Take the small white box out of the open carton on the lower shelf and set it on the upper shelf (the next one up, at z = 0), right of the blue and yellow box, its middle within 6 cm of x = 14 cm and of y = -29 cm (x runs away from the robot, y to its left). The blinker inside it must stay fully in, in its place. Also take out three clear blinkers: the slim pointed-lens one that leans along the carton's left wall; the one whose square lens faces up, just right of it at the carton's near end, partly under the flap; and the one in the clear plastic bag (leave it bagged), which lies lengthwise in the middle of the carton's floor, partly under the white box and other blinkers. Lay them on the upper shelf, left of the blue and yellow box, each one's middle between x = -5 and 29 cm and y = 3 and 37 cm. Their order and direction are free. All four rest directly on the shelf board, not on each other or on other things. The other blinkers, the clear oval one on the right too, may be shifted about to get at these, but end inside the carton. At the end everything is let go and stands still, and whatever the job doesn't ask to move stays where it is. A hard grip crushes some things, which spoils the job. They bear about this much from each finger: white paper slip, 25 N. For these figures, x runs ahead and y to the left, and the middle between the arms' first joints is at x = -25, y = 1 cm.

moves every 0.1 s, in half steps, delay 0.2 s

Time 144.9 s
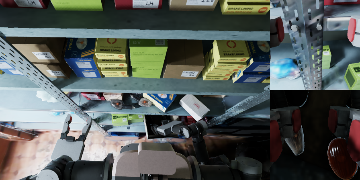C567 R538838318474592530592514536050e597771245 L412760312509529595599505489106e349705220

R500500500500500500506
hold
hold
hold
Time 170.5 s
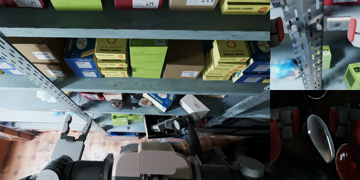C567 R534844318481596519592511537049e589766255 L412760312509529595599505489106e349705220

R493500501500490497500
R494500502500490497505
R496500501499492498500
R497500503500494497500
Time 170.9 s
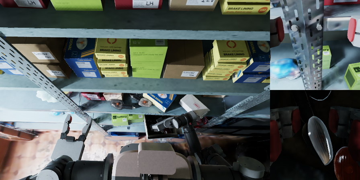C567 R533844318482597517590509543051e588765257 L412760312509529595599505489106e349705220

R496500501502492496500
R494500502503492497500
R497500503502492499500
R497500500502494499500
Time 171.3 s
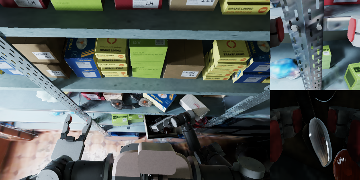C567 R532844318483597517587507548049e587764259 L412760312509529595599505489106e349705220

R497500503502494499495
R496502501502492499500
R495502504503492497512
R496500501503492497500
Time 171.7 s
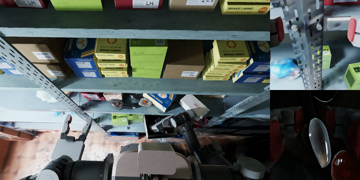C567 R531844319483597517585506552045e587764260 L412760312509529595599505489106e349705220

R496500501502494499500
R497500503502494499500
R497500503503492497500
R496502501503492497500
